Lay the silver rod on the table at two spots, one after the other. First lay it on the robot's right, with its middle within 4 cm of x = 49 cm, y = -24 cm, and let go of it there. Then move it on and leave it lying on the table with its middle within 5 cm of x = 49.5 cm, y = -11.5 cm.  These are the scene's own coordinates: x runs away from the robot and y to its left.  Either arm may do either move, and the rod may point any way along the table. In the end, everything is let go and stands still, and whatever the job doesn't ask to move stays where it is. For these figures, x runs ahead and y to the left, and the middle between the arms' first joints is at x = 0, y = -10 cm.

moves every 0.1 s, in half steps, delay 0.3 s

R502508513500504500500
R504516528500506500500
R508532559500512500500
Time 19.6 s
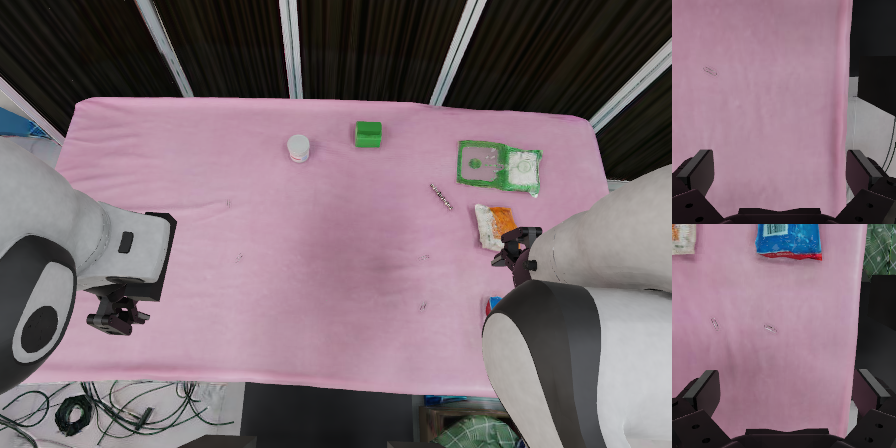C568 R561634278500600503497503400085e557552159 L438637283500600501494501400085e432552164

R509540579497518500500
R511548597497524500500
R511550606499528501500
R511552609500530500500
R511552603497532500500
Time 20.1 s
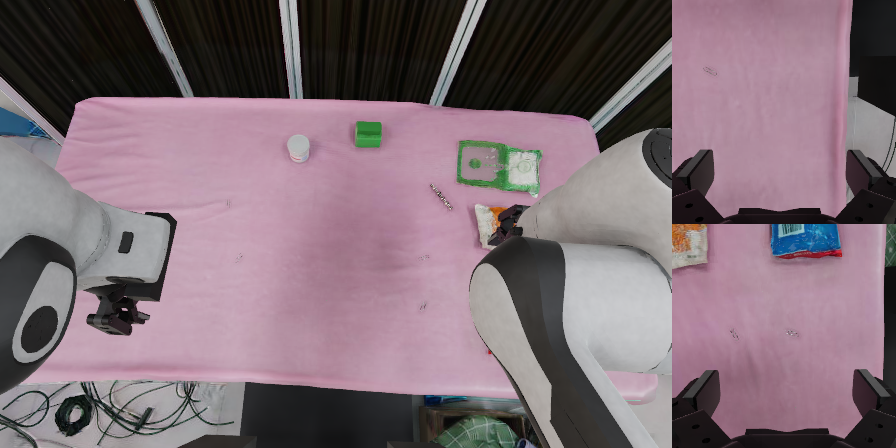C568 R563643293500600503483503402085e557547176 L438637283500600501494501400085e432552164

R511554603497534500500
R513554604499536499500
R513562601499536499500
R511564597499538499500
R512572593497536500500
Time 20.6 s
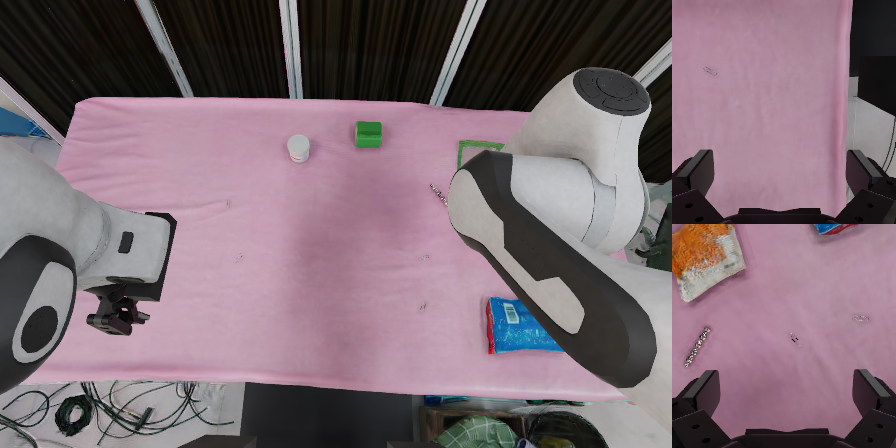C568 R566658320500600502452502412085e560547210 L438637283500600501494501400085e432552164

R513576589499534499500
R510586580500530500500
R509590573500528500500
R507590558499524499500
R505584548499520499500
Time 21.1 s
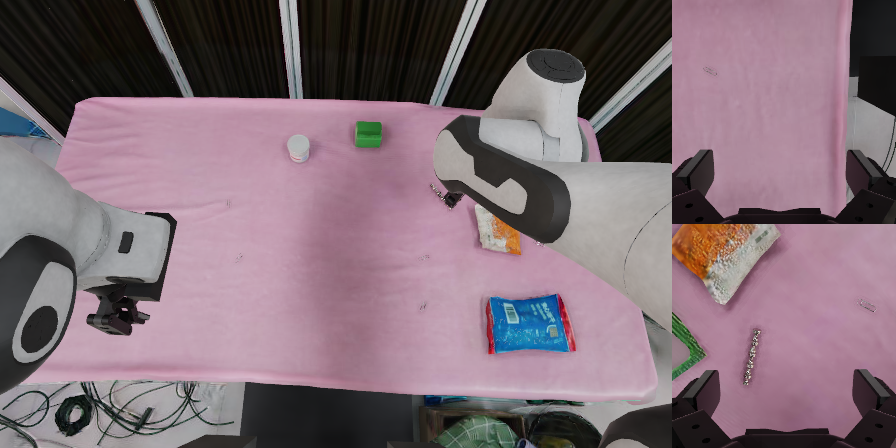C568 R569678343500600501426500433085e563558238 L438637283500600501494501400085e432552164

R501560528500514500500
R504540517500508500500
R505514507
R499504504
hold
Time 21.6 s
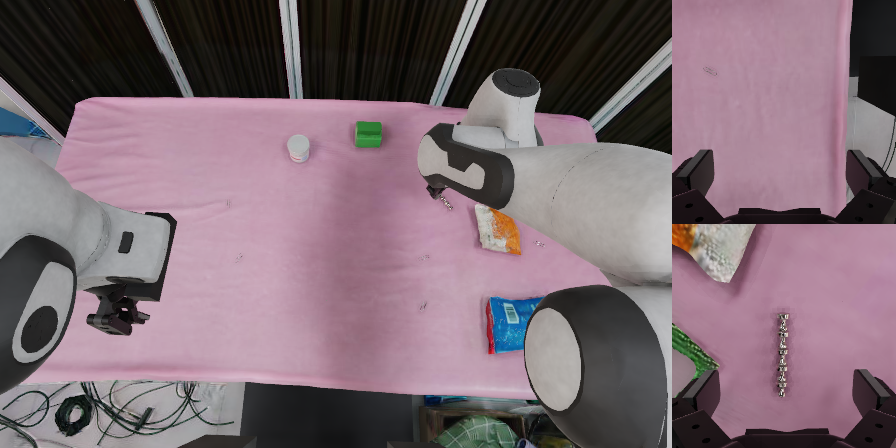C568 R570697353500600500416500446085e564570253 L438637283500600501494501400085e432552164

hold
hold
hold
hold
hold
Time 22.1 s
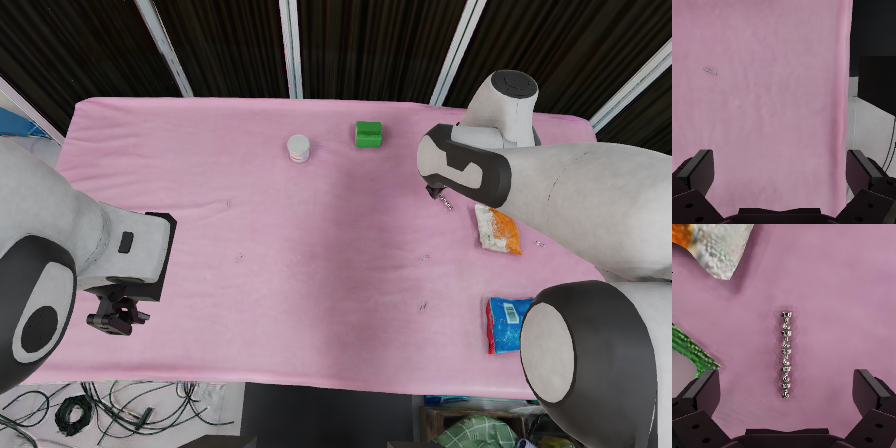C568 R570697354500600500416500446085e564572254 L438637283500600501494501400085e432552164

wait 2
R500512500500500500460
R500526500500500500460
R501542501500502500460
R500546503501502501461
R500536503501502501469
R499524501500500500478
R500514500500500500486
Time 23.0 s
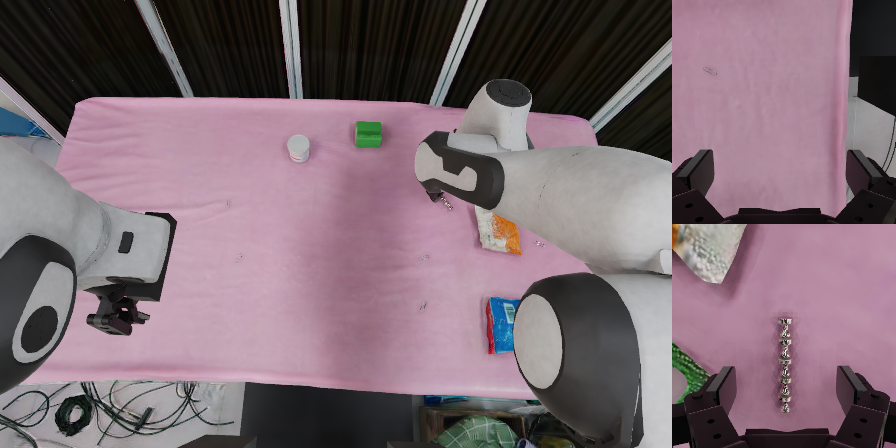C568 R570704353500600500415500447061e564574256 L438637283500600501494501400085e432552164

R501510501500500500495
R501506501501500499466
R500502503501500499466
R499500501500500500469
R501500499500500500478
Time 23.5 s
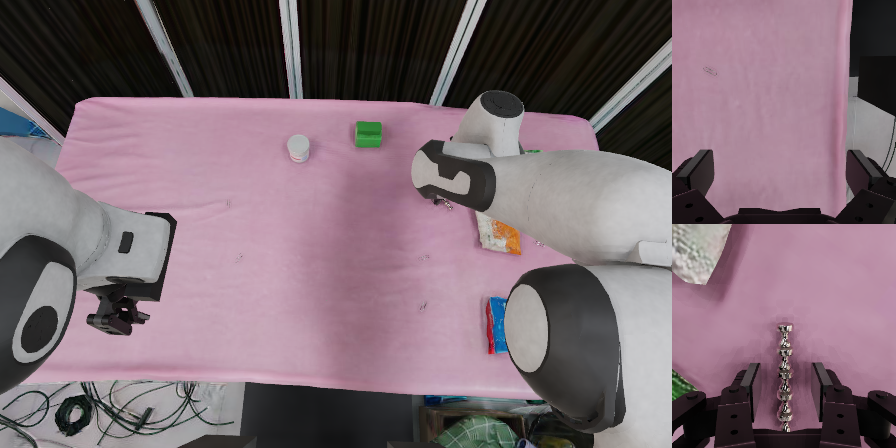C568 R570709354500600499415500447033e564577259 L438637283500600501494501400085e432552164

R503500500500500500487
R501500499500500500490
R500500500500500500490
R500500500500500500490
R497486497
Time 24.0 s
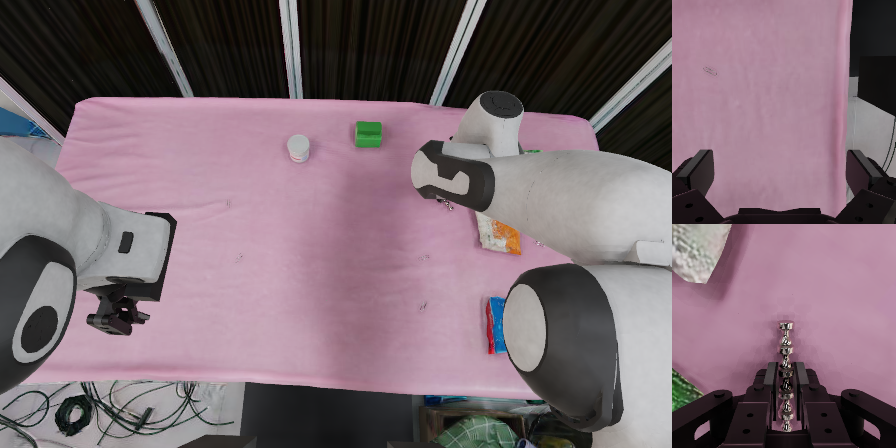C568 R570709354500600500415500447011e563576258 L438637283500600501494501400085e432552164

R494474495
R475454471
R457448449
R432458426
R423472418
R421492411
R424498414
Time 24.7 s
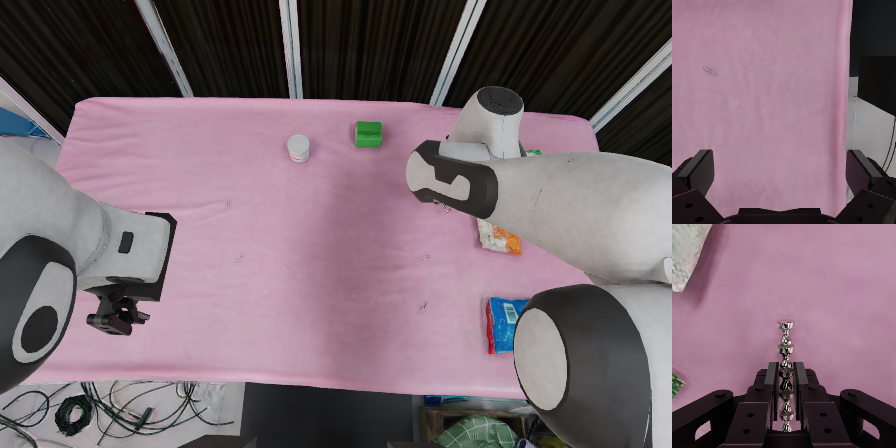C568 R563700347500600499415499447010e561570252 L438637283500600501494501400085e432552164

R429512418
R429520421
R447530440
R462532459
R485528481
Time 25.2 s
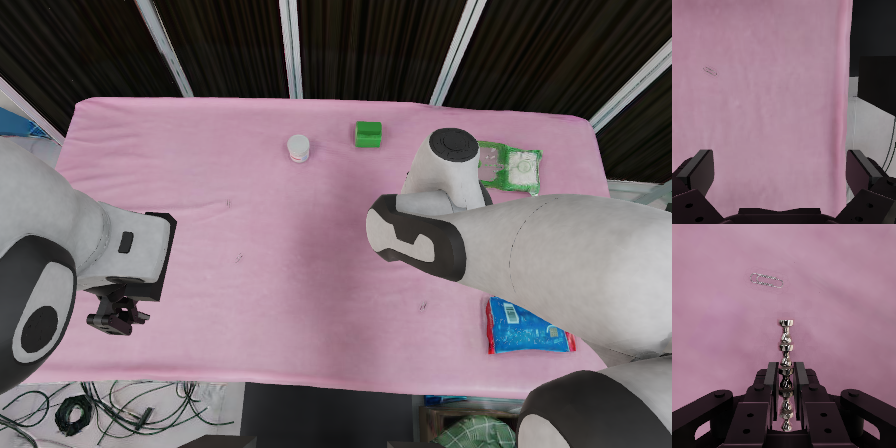C568 R542700325500600499415499447011e554560241 L438637283500600501494501400085e432552164

R493528490
R497522497
R499516499
R500506500
hold
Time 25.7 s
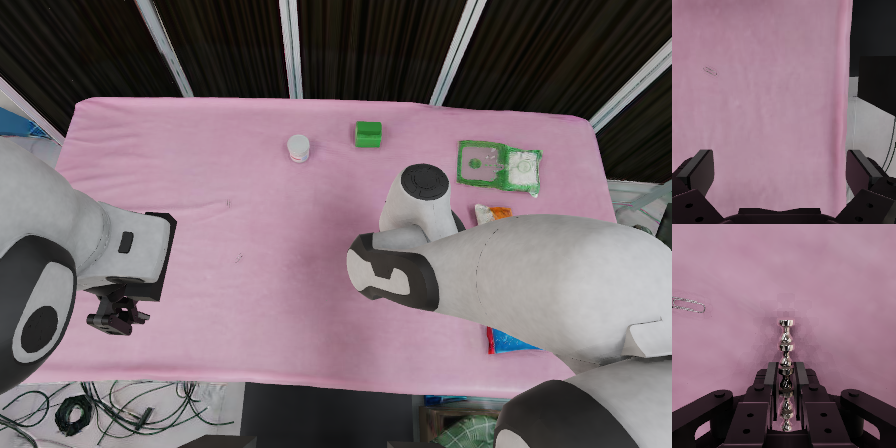C568 R535708317500600500415500447011e551560241 L438637283500600501494501400085e432552164

hold
hold
hold
R500498500500500500524
R500498500500500500524
R500484500500500500523
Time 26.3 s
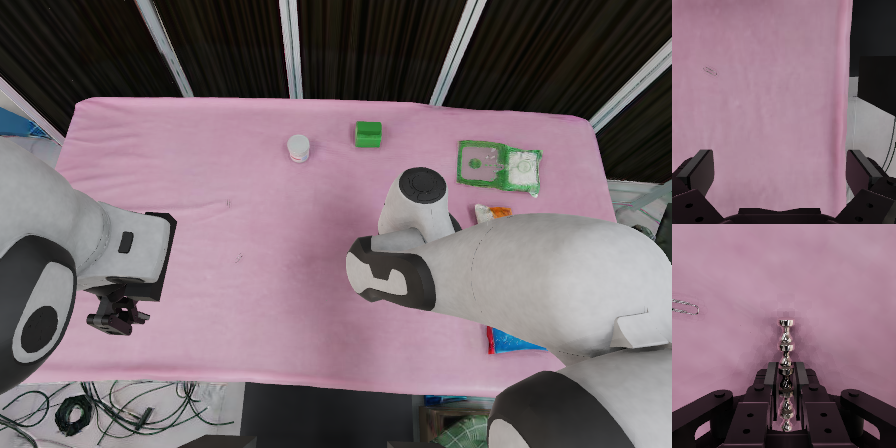C568 R535709317500600500415500447011e551561242 L438637283500600501494501400085e432552164

R500472500500500500515
R501462499500500500507
R500462497
R498480496
R497496497
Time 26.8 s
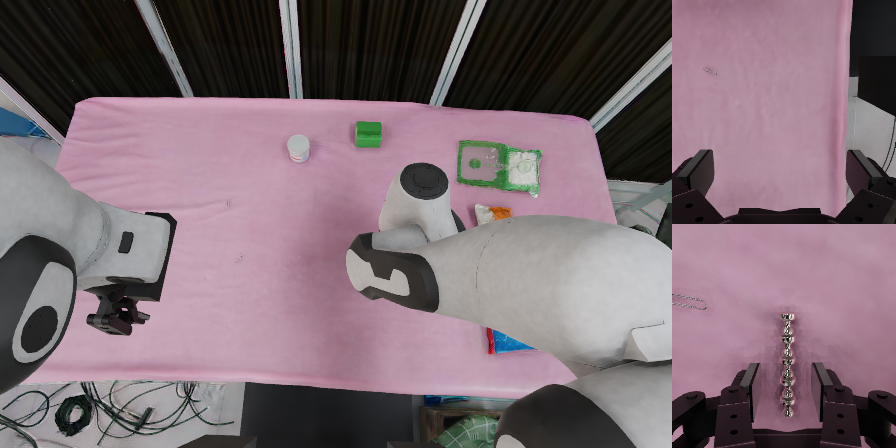C568 R535704317500600500415500447034e551559240 L438637283500600501494501400085e432552164

R497506497
R500504500
hold
hold
R500514497
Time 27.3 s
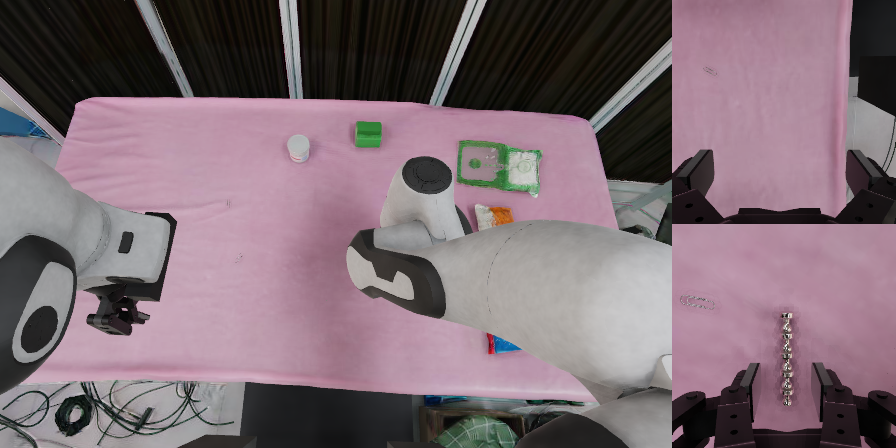C568 R535701317501600500415500447034e551557237 L438637283500600501494501400085e432552164

R501528496
R501534496
R501530499
R501518501
R501514501
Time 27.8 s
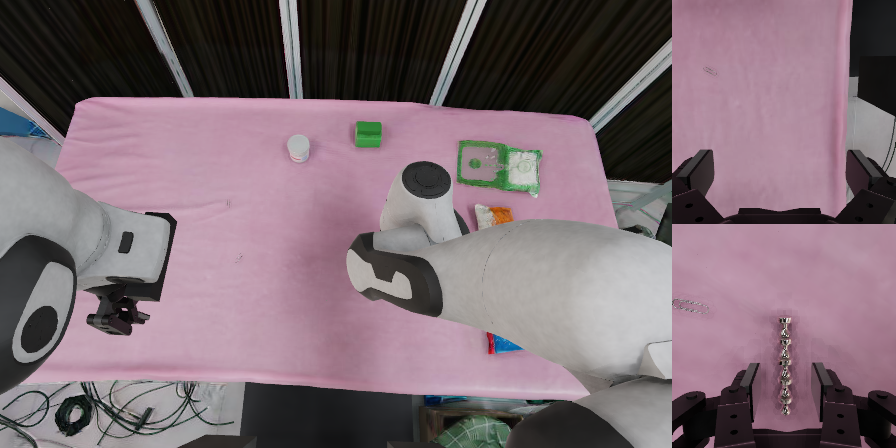C568 R535706316500600500415500447034e551559239 L438637283500600501494501400085e432552164

R500508503500500500466
R501504501500500500466
R501500501500500500469
R501500501500500500478
R501500501500498500486
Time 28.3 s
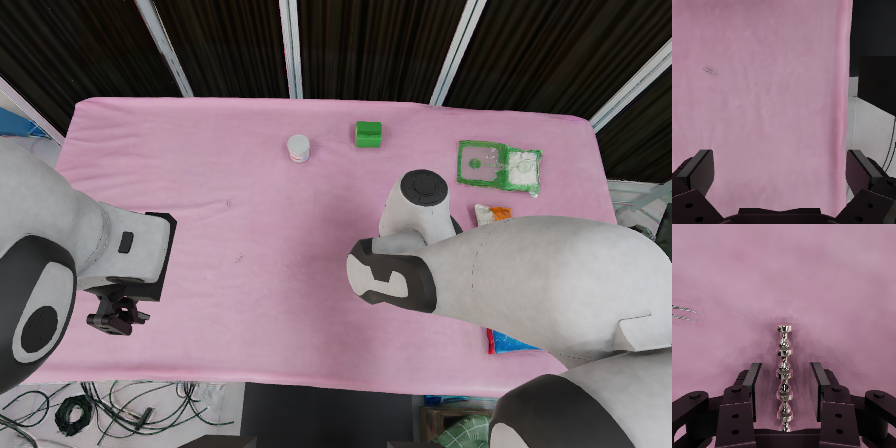C568 R535709316500600500415500447023e551561242 L438637283500600501494501400085e432552164

R500500500500498500490
R500500500500500500490
R500500500500500500490
hold
R496484502
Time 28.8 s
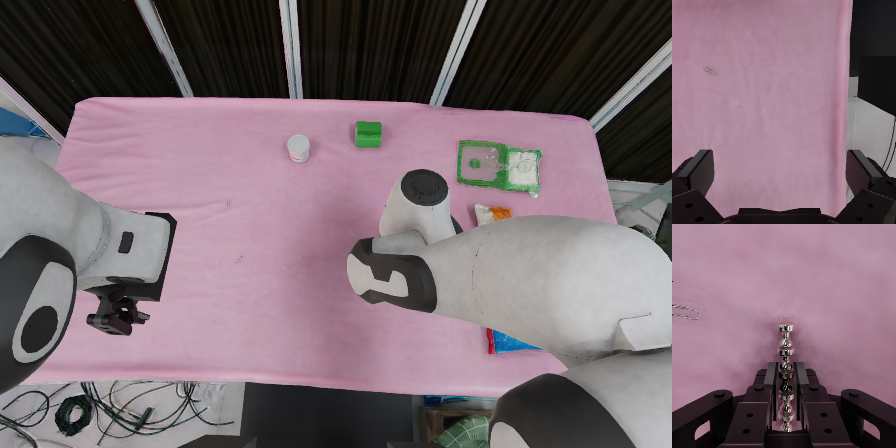C568 R535709316500600500415500447011e551560241 L438637283500600501494501400085e432552164

R490470502
R456452503
R425446504
R390470507
R383494509
R407526509
R434538510
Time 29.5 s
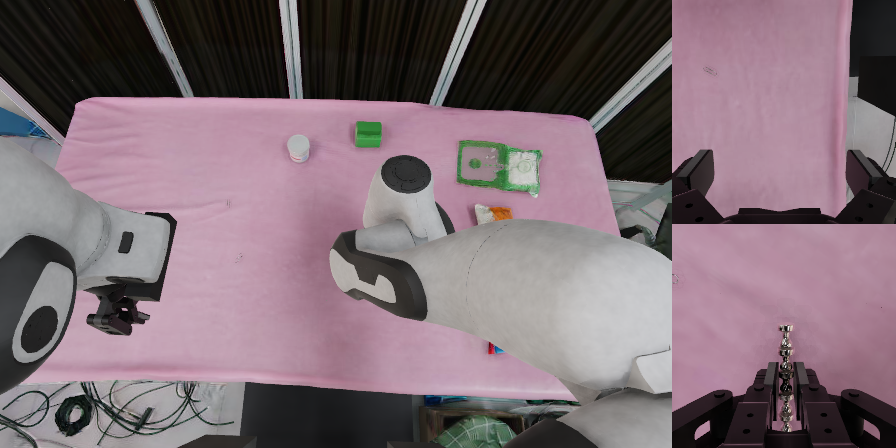C568 R520699317499600500415500447011e547559238 L438637283500600501494501400085e432552164

R469536510
R482530508
R493522502
R499518501
R501508501
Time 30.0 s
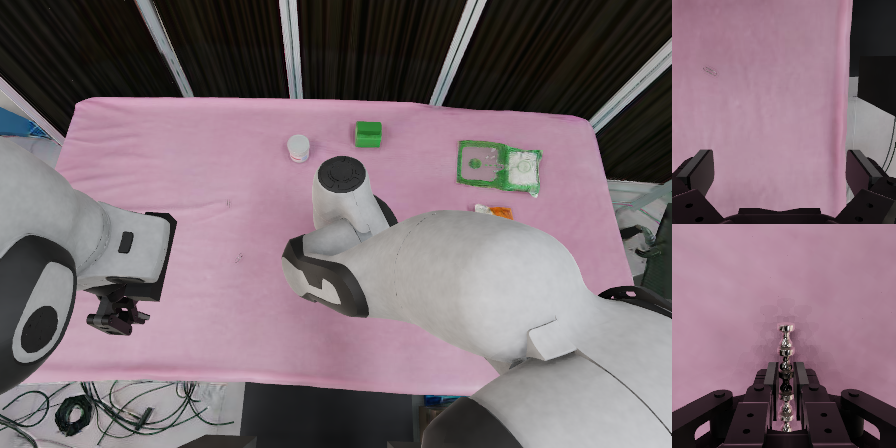C568 R504707319499600499415499447011e540564243 L438637283500600501494501400085e432552164

hold
hold
hold
R500500500501500499524
R500500500501500499524
R500484500500500500523
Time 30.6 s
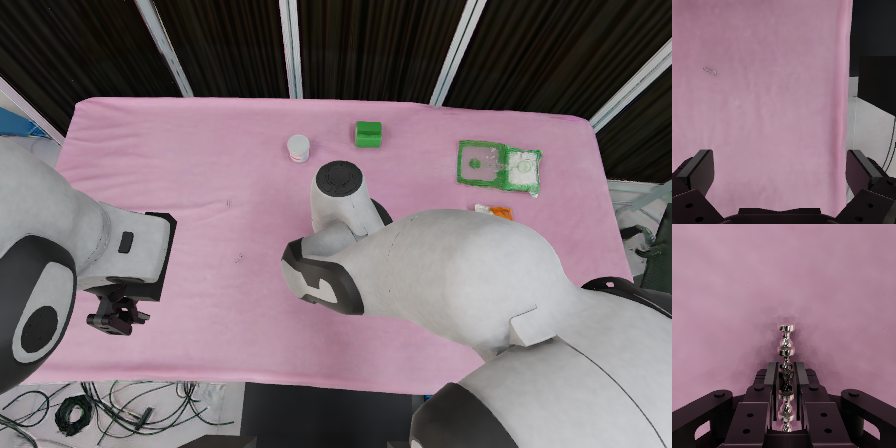C568 R504709319500600500415499447011e539565245 L438637283500600501494501400085e432552164

R500468500500500500515
R501434499500500500540
R500412494500500500540
R500402494497500500540
R500406494497500500540
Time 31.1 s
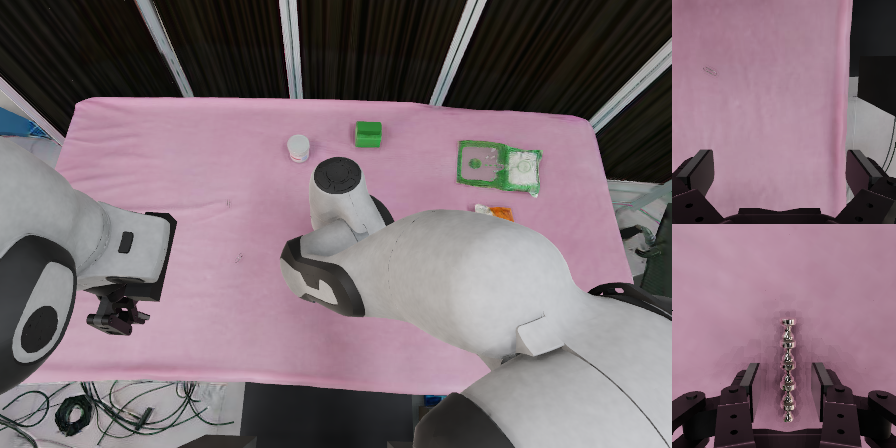C568 R504703320500600501415501447036e540562241 L438637283500600501494501400085e432552164

R500434497499500501533
R501456496499500501525
R501484496499500501516
R500496497500500500508
hold
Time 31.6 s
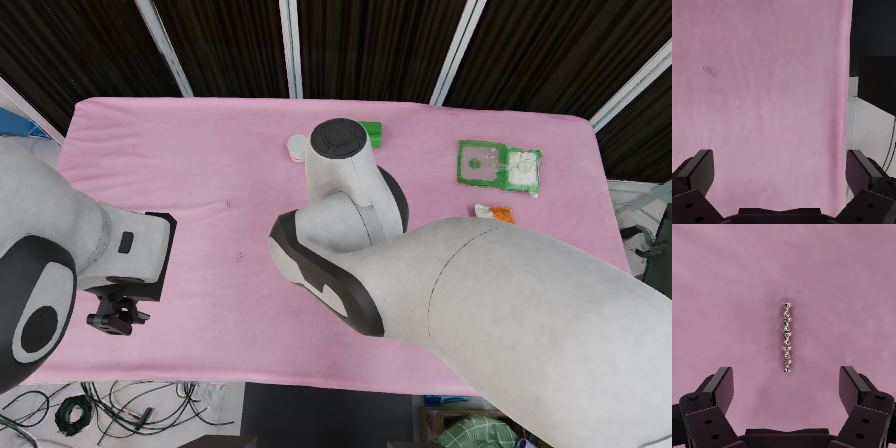C568 R504682320500600500415500447077e544555231 L438637283500600501494501400085e432552164

hold
hold
hold
hold
hold
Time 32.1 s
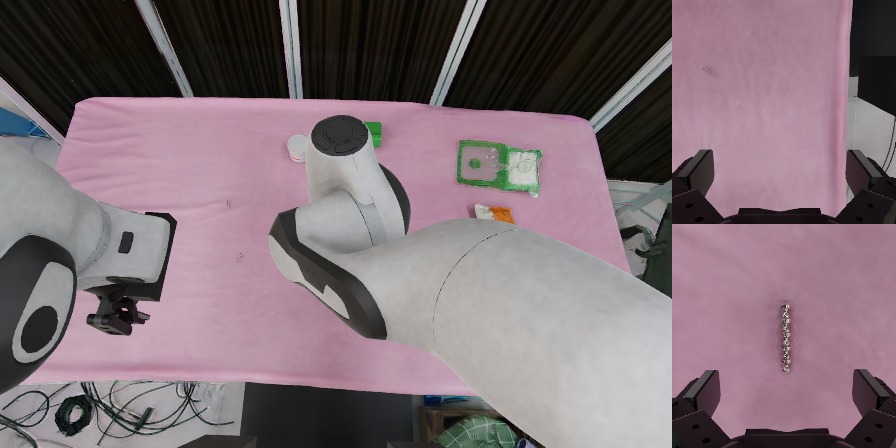C568 R504682319500600500415500447085e544554230 L438637283500600501494501400085e432552164

hold
hold
hold
hold
hold
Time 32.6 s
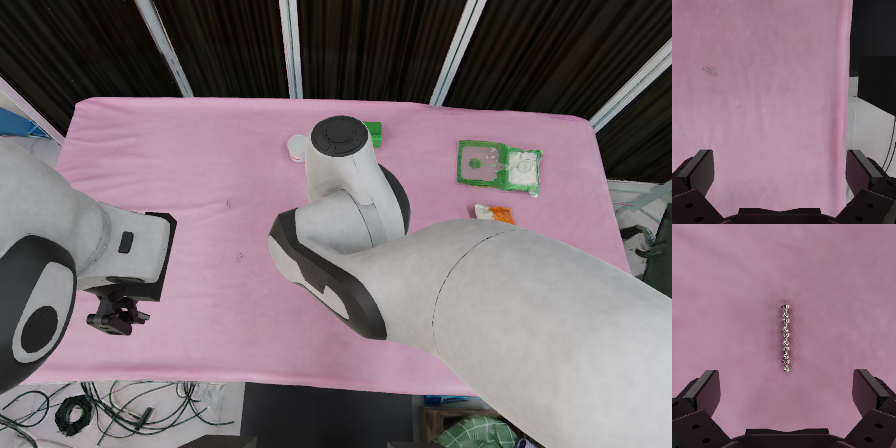C568 R503682319500600500415500447085e544554230 L438637283500600501494501400085e432552164

hold
hold
hold
hold
hold
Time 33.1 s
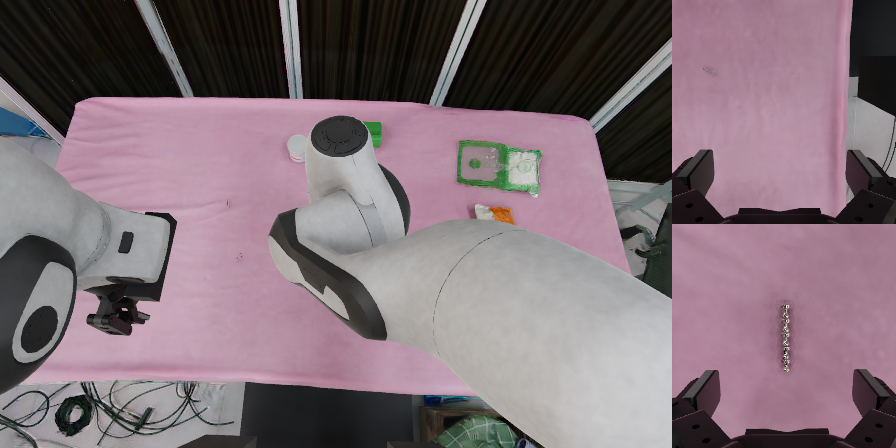C568 R503682319500600500415500447085e544554230 L438637283500600501494501400085e432552164

done
